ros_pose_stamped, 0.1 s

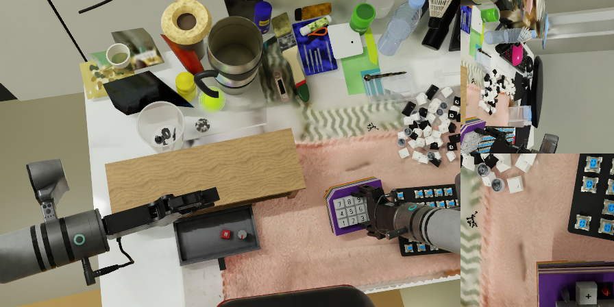R 244 -225 66, 31 24 -92, -93 -11 -35, 53. L 253 54 317, 19 -96 -21, 1 -22 98, 32. Camera 126 36 989, 27 -4 -96, -14 -99 0
right_pose: {position: {x: 0.2443, y: -0.2251, z: 0.0662}, orientation: {x: -0.742, y: 0.639, z: -0.042, w: 0.198}}
right_gripper: {position: 0.0529}
left_pose: {position: {x: 0.2533, y: 0.0536, z: 0.3170}, orientation: {x: 0.777, y: 0.064, z: 0.071, w: 0.623}}
left_gripper: {position: 0.0324}

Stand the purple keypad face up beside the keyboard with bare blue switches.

right_pose: {position: {x: 0.2444, y: -0.2237, z: 0.0674}, orientation: {x: -0.741, y: 0.639, z: -0.040, w: 0.200}}
right_gripper: {position: 0.0123}
left_pose: {position: {x: 0.2552, y: 0.0581, z: 0.3082}, orientation: {x: 0.785, y: 0.067, z: 0.074, w: 0.611}}
left_gripper: {position: 0.0323}
